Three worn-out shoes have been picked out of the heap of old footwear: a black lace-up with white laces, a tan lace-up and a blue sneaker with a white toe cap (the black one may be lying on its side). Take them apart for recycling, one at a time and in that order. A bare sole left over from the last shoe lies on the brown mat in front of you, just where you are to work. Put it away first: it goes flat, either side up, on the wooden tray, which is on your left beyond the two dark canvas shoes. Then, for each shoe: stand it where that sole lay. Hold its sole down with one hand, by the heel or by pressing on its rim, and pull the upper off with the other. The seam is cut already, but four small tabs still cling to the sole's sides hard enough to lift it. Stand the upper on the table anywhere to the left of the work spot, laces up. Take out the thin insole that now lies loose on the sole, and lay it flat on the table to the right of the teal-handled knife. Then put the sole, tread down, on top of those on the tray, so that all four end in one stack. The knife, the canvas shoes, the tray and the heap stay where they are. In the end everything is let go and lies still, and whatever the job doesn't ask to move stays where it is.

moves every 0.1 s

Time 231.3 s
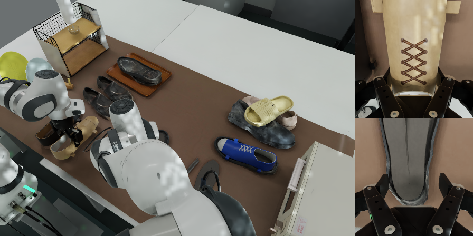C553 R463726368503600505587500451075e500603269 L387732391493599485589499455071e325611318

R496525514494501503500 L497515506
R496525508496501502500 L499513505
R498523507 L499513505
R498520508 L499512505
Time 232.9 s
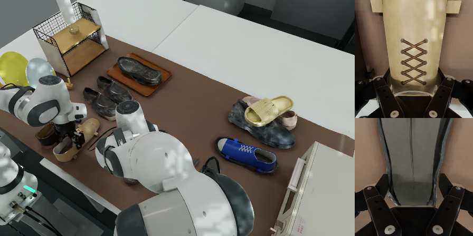C553 R461735369498600499587501450075e501606279 L387739392493599487589500455071e330609321

R504512509
R503512508
R502509507
R500504506
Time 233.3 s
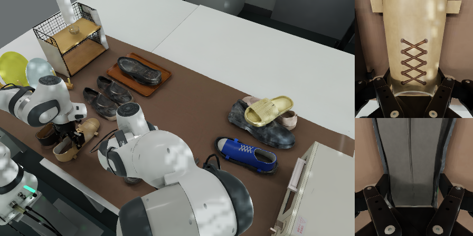C553 R462739370499600499587500450075e502607281 L387739392493599487589500455071e330609321

R500499505
R501499502
R501498501
hold
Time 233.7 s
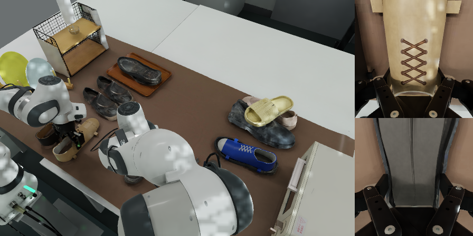C553 R462739371499600500586500450075e502607282 L386739392493599487589501455071e330609321

hold
R500499499
R499499498
R499499498
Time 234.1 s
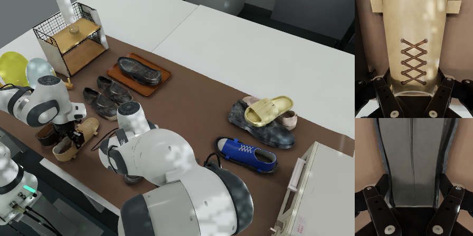C553 R462739372499600500586500450075e502607282 L386739392493599487589501455071e330609320

R499499498
R500499498
hold
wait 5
R500498500501500500460 L501499500500500500517
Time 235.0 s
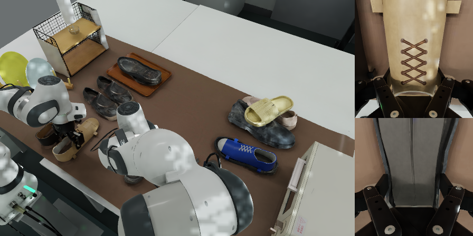C553 R462739371499600499586500450074e502607282 L386739392493599487589501455071e330609320

R500498500501500500460 L501499500500500500517
R500497500501500500460 L501499500500500500517
R503499496500500500460 L501499500500500500513
R503499496500500500460 L502486501
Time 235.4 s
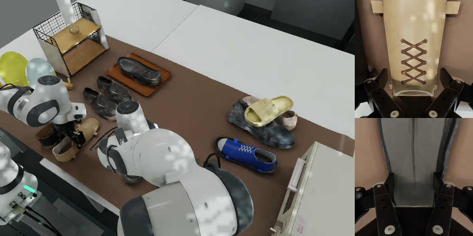C553 R461738372500600500586501450058e502607282 L386738392493599487589501455087e329610319

R502499496500500500460 L502473502
R502499496 L502461504
R502499496 L500454508
R502489496 L497452510
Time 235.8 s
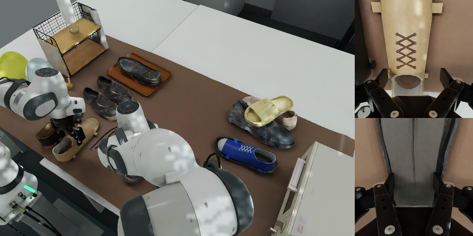C553 R462738372500600500586500450058e502607282 L389730391494599485589498455087e327612315

R502480496 L494453512
R501473496 L492467511502500502500
R500471497 L491482511502499503500
R498474497 L490494511501499503500e507501498
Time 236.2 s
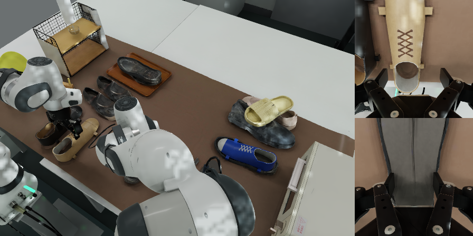C553 R463732372502600501586499450058e502606278 L390718391496599486589497454087e323617309

R496479496 L489499510501499504500e509498501
R496483496499499503490 L489500510501499504500
R495486497498499503490 L491500510501499504500
R495487497498499504490 L492500509501500503500
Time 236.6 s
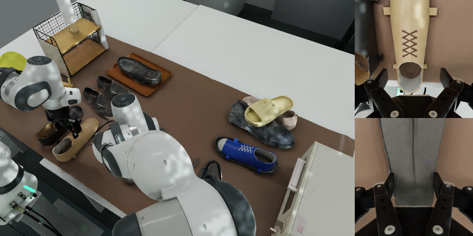C553 R463727371503600501586498449058e501604275 L388718393495599487589499455087e324617309

R495487498498499504490 L495500506
R495488498499499504490 L498501503
R495490498499498504490
R495493497499498504490
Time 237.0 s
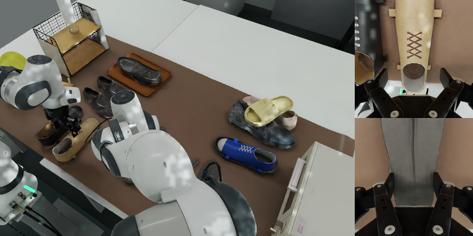C553 R463725372503600501586498449058e501604274 L387718394493599488589501455087e325617308

R495494497499498504490
R495496497499499504490
R495496497499499504490
R495496497499499504490
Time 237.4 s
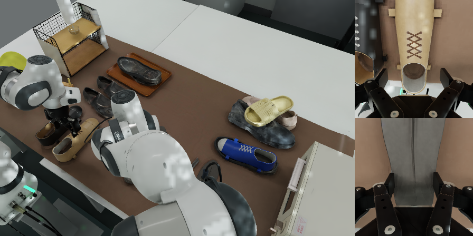C553 R463725372502600501586499449058e501604273 L387718394493599488589501455087e325617309

R496496497499499503490
R498497498
R499499498
hold
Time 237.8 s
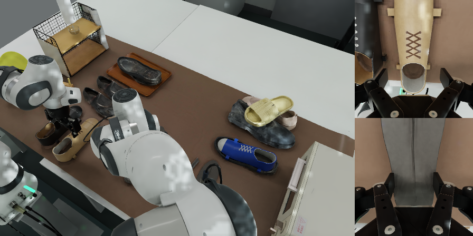C553 R462723371500600500587500450058e501604272 L387719394493599487589500454087e325616309

hold
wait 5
R514503493
R527504486
R539505480
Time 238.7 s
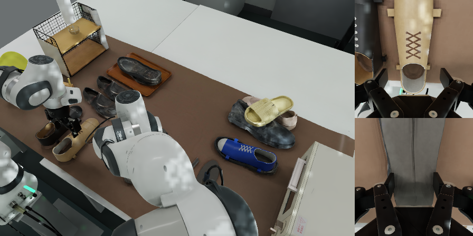C553 R465725369499600498587500450058e501603271 L387719394493599487589500454087e325616309

R533502485
R535500484503499499490
R535500482503499500490
R540502480503499500490
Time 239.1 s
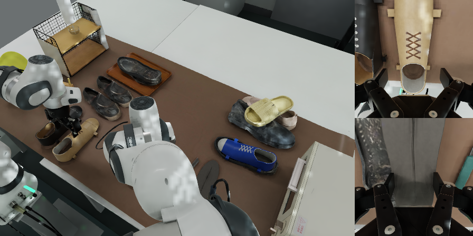C553 R474726364499600497587499451058e501602266 L387718394493599487589500454087e325616309

R532501485503499500490
R533501484503500499490
R534501483503499500490
R539502481503499500490 Le504503496
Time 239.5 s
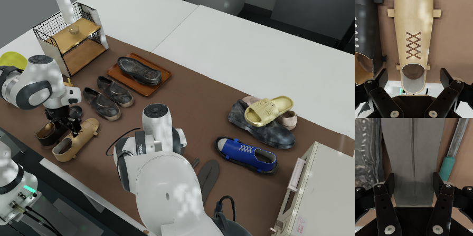C553 R485728357499600497587499452058e500601259 L387718394493599487589500454087e325616309

R531500486503499500490 Le505503496
R533500485503500499490 L509497491502500500500
R534500484503500499490 L519494483503500499500
R539501482503499500490 L529490474505500498500
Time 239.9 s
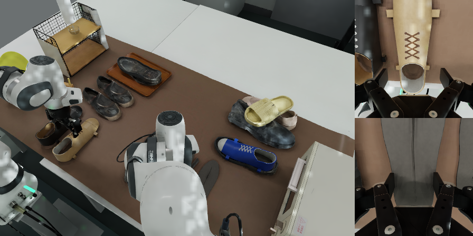C553 R494729353500600497588499452058e500600254 L388718394492599488589501454087e326616309

R530500487503499500490 L526490475504499497500
R532500486503499500490 L529496470505499496500
R533500485503499500490 L532502467505498495500
R537501482503499500490 L536507463506498495500
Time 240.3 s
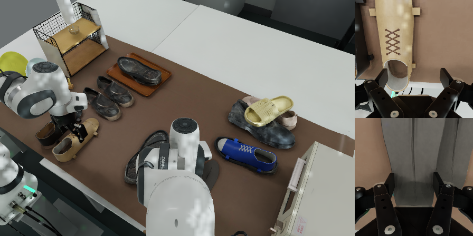C553 R505730347499600497588500453058e500600249 L397717386494600493588502452087e322619306

R530500486503500500490 L529507470505498495500
R531500485503500499490 L530508470505498495500
R533500485503499499490 L532509469505498494500
R538501483503499499490 L536510466506498494500
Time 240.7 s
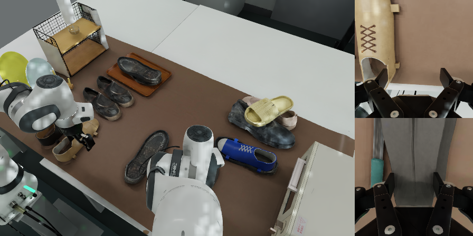C553 R514731341499600497588500453058e500600246 L405720379497600498588502452087e320620305

R532500487503499499490 L530508470505498495500
R534501486503499499490 L532508468505498495500
R535501485503498499490 L534509467505498495500
R540502482503498498490 L538511464505498495500
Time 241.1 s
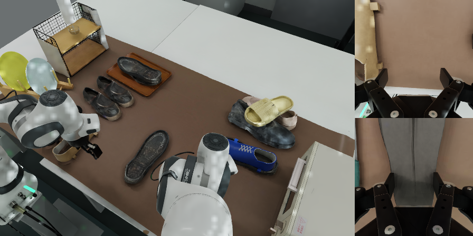C553 R524733336497600498588501453058e500600243 L414723372500600506587503451087e318622303

R534500485502498498490 L532509468503498496500
R535503485502498497490e505500491 L533510466502498495500
R536505485502498497490e507500494 L536512464501498495500
R539508484502498497490 L540514461502498495500
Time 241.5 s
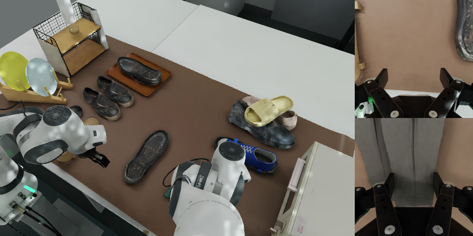C553 R533735331496600499588503453058e501600242 L422725364504599513587503451087e319624301

R532507487501498497490 L533513465501498496500e513501497
R524508491501498496490 L534513465500498496500
R517509496500497496490 L536513466501498495500
R513510498500497496490 L539513465501498495500
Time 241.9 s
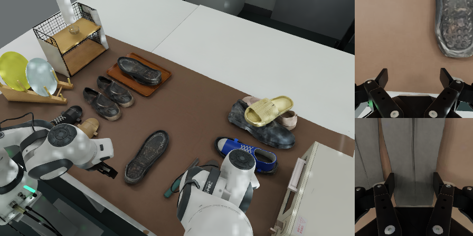C553 R538737327496600500588503453058e502600241 L429727357507598517587503450087e322625300

R512509500500497497490 L534512468500498496500
R511510501500498497490 L531511470500498497500
R511510502500498497490 L527510473499497497500
R510510502500498497490 L525509475499497497500
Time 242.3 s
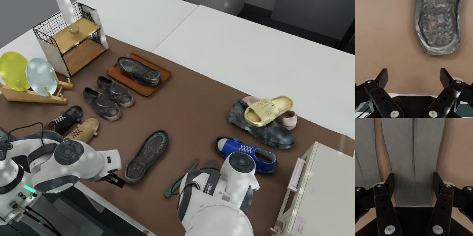C553 R539738327497600501588503453058e502600242 L438730350509597522586503450087e326627297

R510509502499498497490 L522509476498497497500
R510508502499498497490 L519508479498498497500
R510507503499498497490 L516507481498498497500
R510506503499498497490 L514506483498498497500
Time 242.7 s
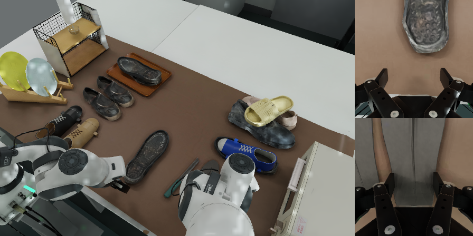C553 R539740327497600500588503453058e503600243 L442732346510597524586503450087e329628296

R509506503500498497490 L513506483497497497500
R509506503500498497490 L513506484497497497500
R509506503500498497490 L513506484498497497500
R509505503499498497490 L512505485498497497500
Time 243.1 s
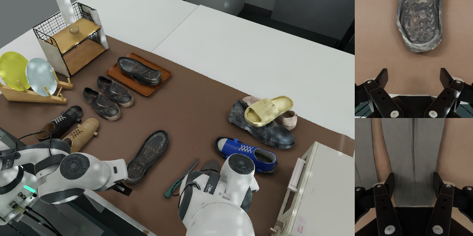C553 R539740327497600501588503453058e503600244 L444732344511596525586503450087e330628296

R509505503499498497490 L509504487497497498500
R509504503499498497490 L507504489497497498500
R509504503499498497490 L506503491497497498500
R508504503 L505504491497497498500
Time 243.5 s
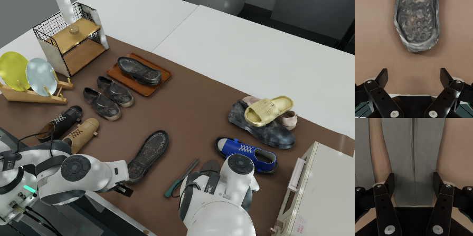C553 R540741326499600500589501455058e503600245 L445733343512596524587502450087e331628295

R506502503 L505504491497498498500
R503501504 L504503492498498499500
R501500503 L503502495
R500499502 L502500498
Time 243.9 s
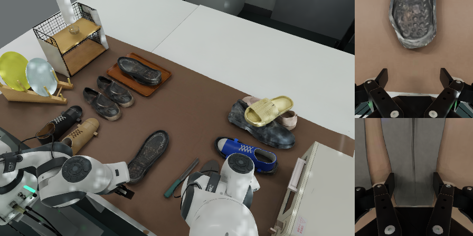C553 R541742327500600500589500455058e504600246 L446734341512597523587500451087e331629295

hold
hold
hold
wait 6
R499499499500500500516 L504510509
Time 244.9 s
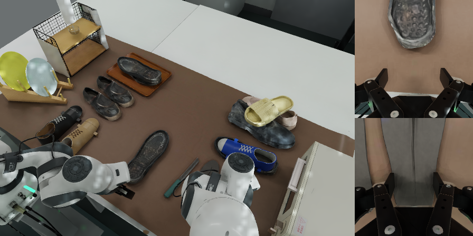C553 R541742327500600500589500454058e505600247 L446734341512597522588500452087e332629295

R499499499500500500516 L508520518500501500500
R499499500500500500516 L514523527
R499499500500500500511 L518522533
R499484500 L520513531
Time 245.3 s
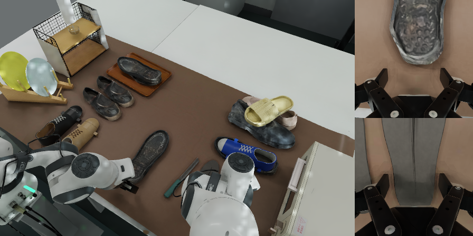C553 R541742327499600499589500454074e504600246 L449740350511596525588502453087e339630294

R499469501 L521506526498503499500
R499463501 L519501517497503499500
R499454501 L518500514497504499500
R499450499 L518500515497504499500
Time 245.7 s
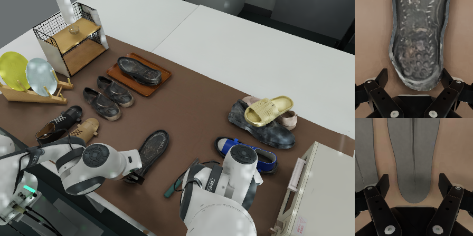C553 R541734328499600498589500454074e502600241 L453740357511596525588502453087e347631295

R498456499 L517500513497503499500
R498458499 L517501513497503499500
R497463499 L516500512497503499500
R497467499 L515500510497503498500
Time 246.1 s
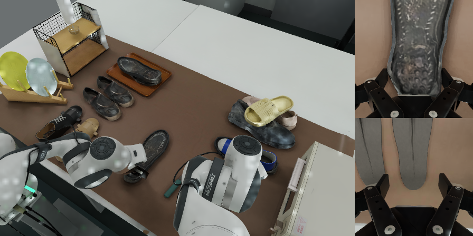C553 R542720327500600498589499454074e497602231 L456741364511596525588503453087e353631297

R497472500 L514499508497503498500
R498480500 L511499504497503498500
R498489501 L511499503497504499500
R497495501 L511499503497504499500
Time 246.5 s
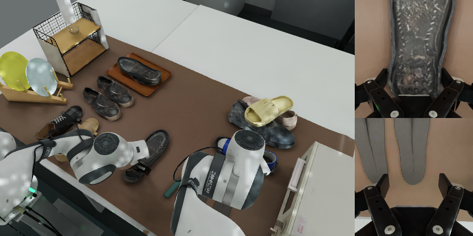C553 R542714327501600498589499454074e495603228 L458741367511596525588502453087e356631298

R497498500 L512499504497504499500
R497499500 L512498505497503498500
R497499500 L512498504497503498500
R497499500 L511498504497503498500
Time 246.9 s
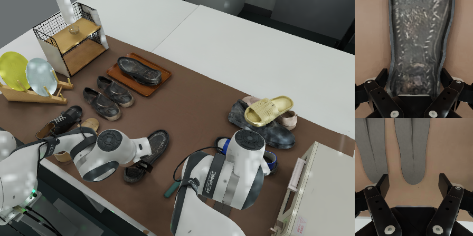C553 R542714327500600499589499454074e495603227 L460741370511596525588502453087e359631300

R498499500 L511498503497503498500
R498499500 L509498501497503498500
L508498500498503498500
L507498499498503498500
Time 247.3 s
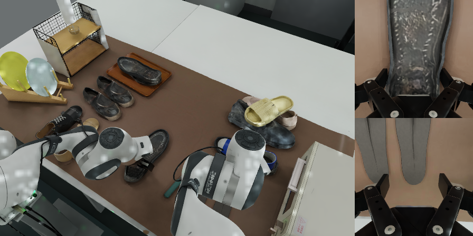C553 R541714328500600499589499454074e495603227 L461741371511596525588502453087e361631301

R498501499 L506498498498503498500
R498501499 L506498498498503498500
R498502499 L506498498498503498500
R498501499 L505498497498503499500
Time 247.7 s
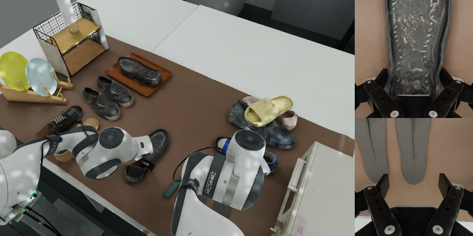C553 R541714327500600499589499455074e495603227 L462741371512596524588501452087e361630301

L503498497498502499500
L502498497
L501499498
hold
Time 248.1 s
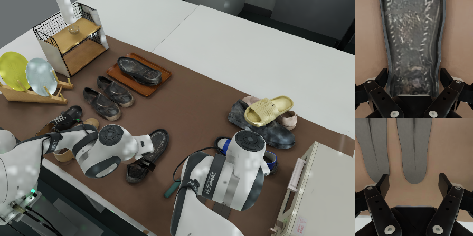C553 R541714327500600499589500455074e495603226 L463740370514597522587499451087e361628303

hold
L498501501
L498501501
L498500502
L498500502
L498500502
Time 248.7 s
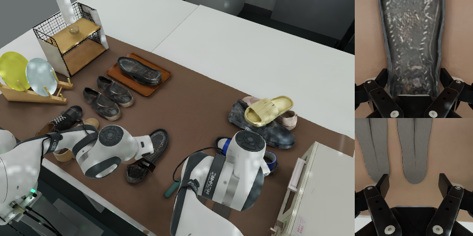C553 R541714327500600500589500455074e495603226 L463741370513597522587499450087e361628304

L498500502
L499500502
R501501501500500500514 L499500502501499500460
R501501501500500500514 L499500502501499500460
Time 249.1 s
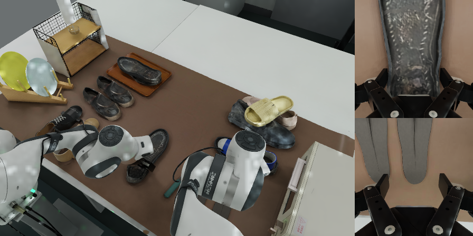C553 R541714327500600500589500455080e495603226 L463741370513597522587499450085e361628304

R501501501500500500513 L499500502501499500460
L499500502501499500460
L499500501501499500460
L499500501501499500460
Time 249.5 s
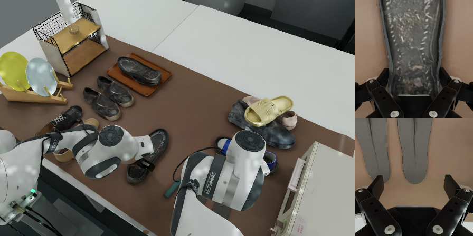C553 R541714327500600500589500455087e495603226 L463741370513597522587499450083e361628304

hold
hold
hold
hold
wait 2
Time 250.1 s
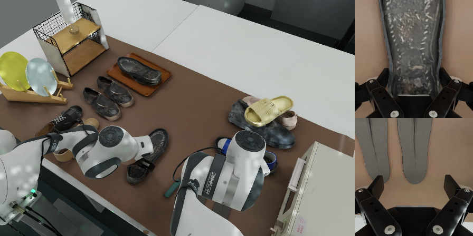C553 R541714327500600500589500455087e495603226 L463741370513597522587500451083e361628303

hold
hold
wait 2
L499489501
L499478501
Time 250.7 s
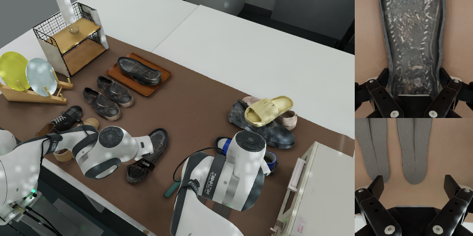C553 R541714327500600500589500455087e495603226 L462740371513596523587500451083e360628303

L499463504
L501453504
L502452504
R505498507501494500500 L502457513498496499490
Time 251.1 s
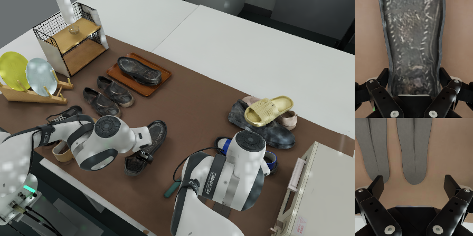C553 R541714327500600500589500455087e496603227 L461728373512596524588501452083e356627302

R510497514502488501500 L503463522498492500490
R512497516502486501500 L503471525498490500490
R513497519502485501500 L504479533498488500490
R513497521501484501500 L504485541498487500490
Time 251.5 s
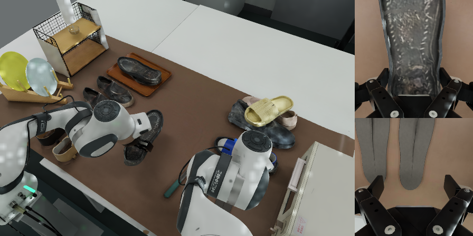C553 R545714331499600503595502468087e497602229 L461720381510596524592500461083e357625304

R512496523501483501500 L504489547498485500490
R511496524501483501500 L504491551499485500490
R511496524501483500500 L504492552499485500490
R511497523501483500500 L505494550499485500490
